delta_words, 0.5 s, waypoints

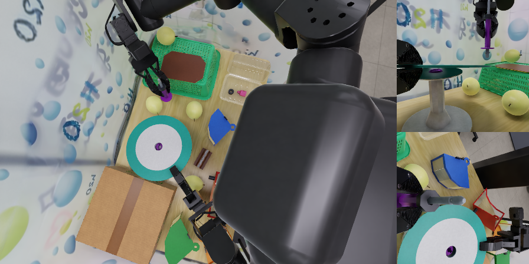R -126 728 266, 43 69 -57, -80 0 -60, 18. L -91 796 -19, -58 17 80, 11 98 -14, 4. Camera 973, 0 99 16, 100 0 0

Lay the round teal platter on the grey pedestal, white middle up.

R right 0 tipaway 0 close 18 L right 1 up 1 tipaway 0 open 15
